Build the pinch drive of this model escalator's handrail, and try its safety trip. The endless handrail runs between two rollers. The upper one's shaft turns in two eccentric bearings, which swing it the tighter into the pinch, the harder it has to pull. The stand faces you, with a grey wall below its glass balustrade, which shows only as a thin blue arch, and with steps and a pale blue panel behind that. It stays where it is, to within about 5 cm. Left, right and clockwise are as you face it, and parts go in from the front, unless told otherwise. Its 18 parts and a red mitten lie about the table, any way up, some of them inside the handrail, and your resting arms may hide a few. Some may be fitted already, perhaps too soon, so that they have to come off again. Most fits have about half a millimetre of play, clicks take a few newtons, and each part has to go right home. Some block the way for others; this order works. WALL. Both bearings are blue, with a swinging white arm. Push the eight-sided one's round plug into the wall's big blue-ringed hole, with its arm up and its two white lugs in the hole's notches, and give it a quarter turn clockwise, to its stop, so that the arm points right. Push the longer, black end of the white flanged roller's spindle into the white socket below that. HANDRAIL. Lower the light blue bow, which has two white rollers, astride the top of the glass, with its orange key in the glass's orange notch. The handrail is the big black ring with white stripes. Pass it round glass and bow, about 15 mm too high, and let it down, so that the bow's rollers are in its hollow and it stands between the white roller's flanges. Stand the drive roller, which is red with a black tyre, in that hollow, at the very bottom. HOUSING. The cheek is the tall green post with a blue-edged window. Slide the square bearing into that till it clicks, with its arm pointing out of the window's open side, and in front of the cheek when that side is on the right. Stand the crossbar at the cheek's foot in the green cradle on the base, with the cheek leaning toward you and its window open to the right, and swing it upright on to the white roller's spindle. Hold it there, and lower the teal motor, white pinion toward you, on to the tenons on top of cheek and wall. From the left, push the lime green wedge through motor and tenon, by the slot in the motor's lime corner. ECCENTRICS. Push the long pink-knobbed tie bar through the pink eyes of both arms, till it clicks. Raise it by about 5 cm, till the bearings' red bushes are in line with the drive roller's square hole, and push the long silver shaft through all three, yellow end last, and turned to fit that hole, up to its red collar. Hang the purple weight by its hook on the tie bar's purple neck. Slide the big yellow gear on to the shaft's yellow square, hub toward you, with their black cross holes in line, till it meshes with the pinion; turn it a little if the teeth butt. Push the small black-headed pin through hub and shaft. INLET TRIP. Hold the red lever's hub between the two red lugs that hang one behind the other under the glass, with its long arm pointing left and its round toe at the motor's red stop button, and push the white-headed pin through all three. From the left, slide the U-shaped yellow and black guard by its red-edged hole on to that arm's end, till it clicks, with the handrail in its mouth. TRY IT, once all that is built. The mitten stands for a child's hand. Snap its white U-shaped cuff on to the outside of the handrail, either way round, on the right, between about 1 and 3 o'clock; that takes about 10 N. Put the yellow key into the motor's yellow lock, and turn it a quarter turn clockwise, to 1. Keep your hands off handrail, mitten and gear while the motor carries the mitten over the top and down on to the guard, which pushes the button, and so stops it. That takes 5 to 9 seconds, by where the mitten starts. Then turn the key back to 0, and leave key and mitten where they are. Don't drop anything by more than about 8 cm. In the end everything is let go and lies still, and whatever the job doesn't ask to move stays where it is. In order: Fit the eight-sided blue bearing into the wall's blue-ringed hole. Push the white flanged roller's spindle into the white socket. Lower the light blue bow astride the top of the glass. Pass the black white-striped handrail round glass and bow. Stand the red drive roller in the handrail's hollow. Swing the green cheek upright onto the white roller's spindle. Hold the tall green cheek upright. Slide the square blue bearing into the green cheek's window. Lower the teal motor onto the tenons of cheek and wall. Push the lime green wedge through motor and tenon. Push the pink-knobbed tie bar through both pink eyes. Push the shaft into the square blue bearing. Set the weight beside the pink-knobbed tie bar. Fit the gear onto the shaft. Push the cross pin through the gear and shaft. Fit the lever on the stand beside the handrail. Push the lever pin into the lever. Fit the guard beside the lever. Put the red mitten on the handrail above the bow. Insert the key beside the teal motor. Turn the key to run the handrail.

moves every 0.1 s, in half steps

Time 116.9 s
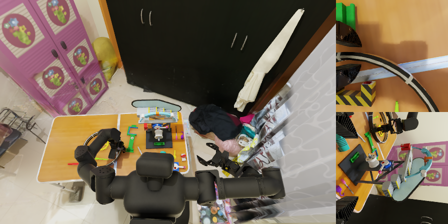C558 R557801362426527562565500576106e620717289 L407881384501600500401501514024e387770329

L498498502500500500467
L500498502500500500486
L502498502500500500486
L502498500500500500486
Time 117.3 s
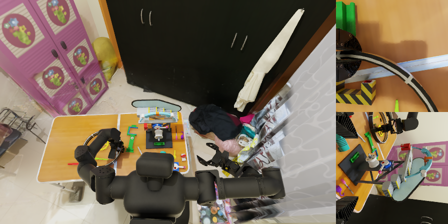C558 R557801362426527562565500576106e620717289 L407881384500600500401500514015e387769329

L502488500
L502478500
L498450502
L498426502
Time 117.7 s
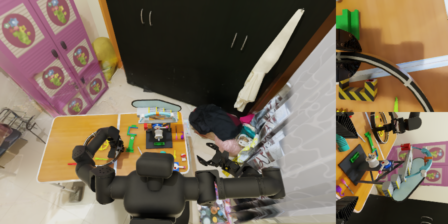C558 R557801362426527562565500576106e620717289 L407874383501600499401501514015e384768328

L495432505
L497446506
L497470504
L497488506e493488503
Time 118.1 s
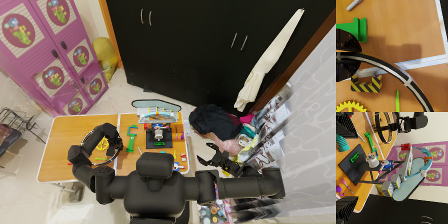C558 R557801362426527562565500576106e620717289 L408865384501600500401501514015e381765327

L496498501e495490505
L493498503
L496498501
L497498504
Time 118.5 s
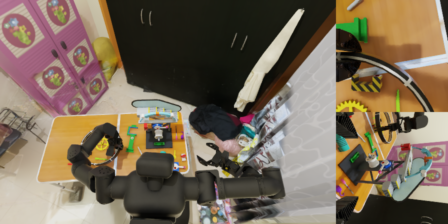C558 R557801362426527562565500576106e620717289 L407865384501600500401501514015e380763327

hold
hold
L500492502498498500490
L499482506498494498490
L508456515499488492490
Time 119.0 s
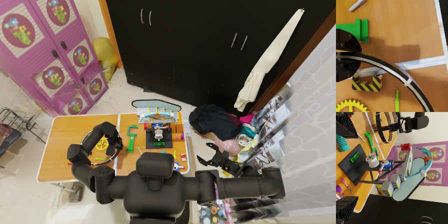C558 R557801362426527562565500576106e620717289 L408862384502600498401503511015e380763328

L511434520498482488490
L519418521497476479490
L530412515494476473490
L537410508493476469490
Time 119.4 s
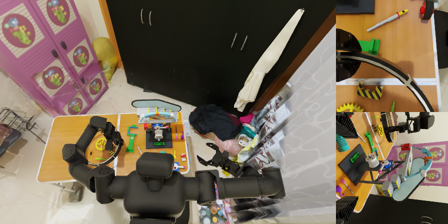C558 R557801362426527562565500576106e620717289 L414845387520598496402520494015e377758327

L546412505493478465490e475468490
L546420501494478463490
L547424495491480464490
L550430491491482464490
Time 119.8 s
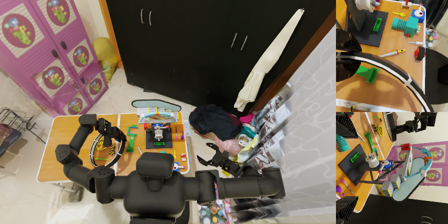C558 R557801362426527562565500576106e620717289 L425828387547588496413545478015e372753324

L550436489492482462490
L549440487492480462490
L546444489491480464490
L547446487492482462490
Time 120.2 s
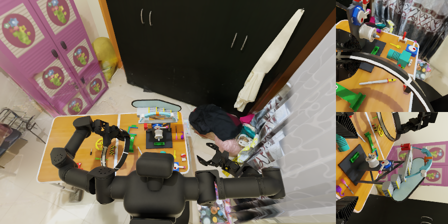C558 R557801362426527562565500576106e620717289 L434816385567574499430562465015e368751319

L549448487492482462490
L544450489490480462490
L544450489490480462490
L542456488489478464490
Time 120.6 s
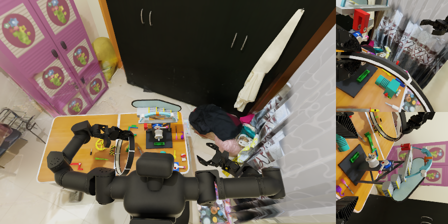C558 R557801362426527562565500576106e620717289 L444803384586550508460577451015e365750312

L540456488490478462490
L538460488490480462490
L536464489489478464490
L532466491489478466490
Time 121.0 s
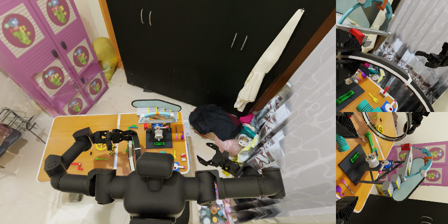C558 R557801362426527562565500576106e620717289 L452795383594527521490580441015e362748306

L530470490489478466490
L528472492487476464490
L528476490485476463490
L523480493487476466490
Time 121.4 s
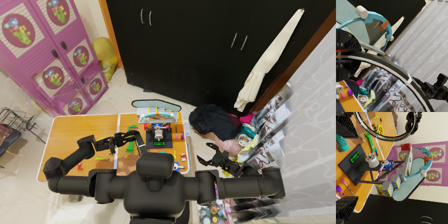C558 R557801362426527562565500576106e620717289 L457789383593505537521574437015e361748301

L521482493487476466490
L517486495485474465490e504524476
L517490496485474465490e506530475
L512492498485472465490
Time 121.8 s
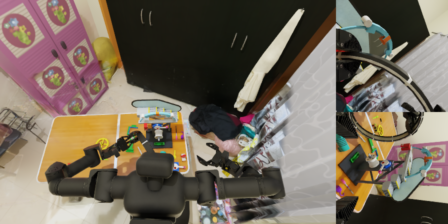C558 R557801362426527562565500576106e620717289 L459786383583488555550560438015e362753297

L508494499485472465490
L506502499485472467490
L504506501485470467490
L500510502483470469490
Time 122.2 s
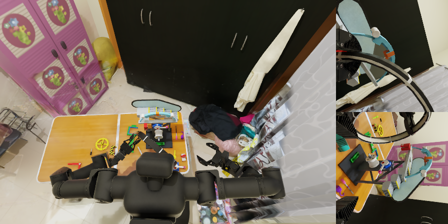C558 R557801362426527562565500576106e620717289 L460786384567478571572544446015e365759294

L496512501483470469490
L491516503483470469490
L490520500482470471490
L486524502482468473490
